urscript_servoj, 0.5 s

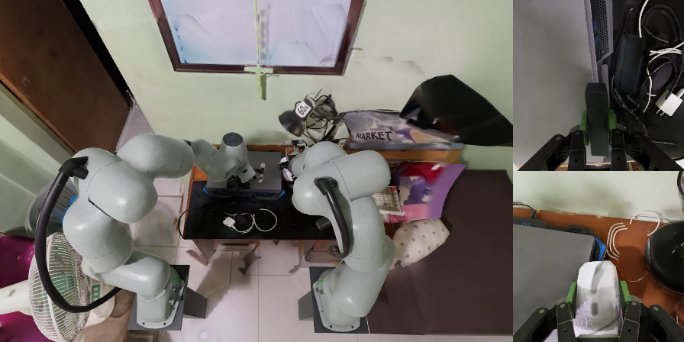R joints -124 -24 139 -150 -22 208 36, 531 -177 99, 59 15 -79, 19 -98 -4, 57. L joints -14 11 -21 -136 9 147 53, 413 52 103, 2 -1 -100, -100 9 -2, 27. Camera -153 -41 1170, 51 1 -86, 2 -100 -1
servoj([-2.1728, -0.4123, 2.4286, -2.6251, -0.3810, 3.6327, 0.6246]) # right
rq_move(89) # right
servoj([-0.2467, 0.1900, -0.3685, -2.3804, 0.1510, 2.5659, 0.9322]) # left
rq_move(176) # left

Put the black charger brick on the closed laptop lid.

servoj([-2.0471, -0.4320, 2.4270, -2.5790, -0.2593, 3.5683, 0.6285]) # right
rq_move(205) # right
servoj([-0.1944, 0.3236, -0.3060, -2.1972, 0.1738, 2.4928, 1.0495]) # left
rq_move(255) # left
